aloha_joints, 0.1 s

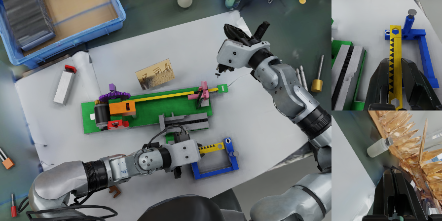R joints -42 -72 28 -5 21 17 12, 407 -225 169, 90 23 -36, 43 -49 76, 0. L joints -86 45 -104 -22 -65 7 -2, 163 -87 53, -8 -83 -55, -100 9 1, 16. Camera 155 4 824, 17 -5 -98, -30 -95 0
[-1.497, 0.778, -1.808, -0.388, -1.139, 0.119, -0.030, 0.20, -0.733, -1.265, 0.481, -0.085, 0.358, 0.303, 0.210, 0.00]

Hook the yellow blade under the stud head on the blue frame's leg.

[-1.484, 0.759, -1.797, -0.356, -1.130, 0.094, -0.031, 0.00, -0.733, -1.265, 0.481, -0.085, 0.358, 0.303, 0.210, 0.00]
